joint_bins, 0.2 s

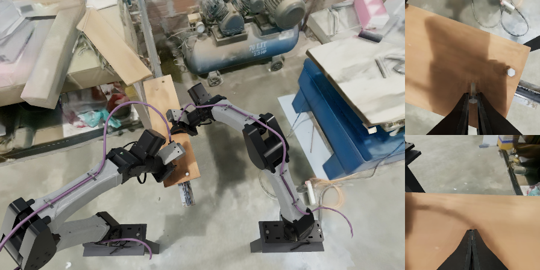R joints 35 137 108 -32 -55 -57, 363 110 814, -24 83 -51, 96 29 1, 0. L joints -39 71 46 -38 9 14, 213 105 838, 26 -40 -88, -82 -57 2, 9. Camera -90 -15 1625, 47 1 -88, -2 -100 -2

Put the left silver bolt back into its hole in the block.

128 128 128 128 128 128 0 128 128 128 128 128 128 0
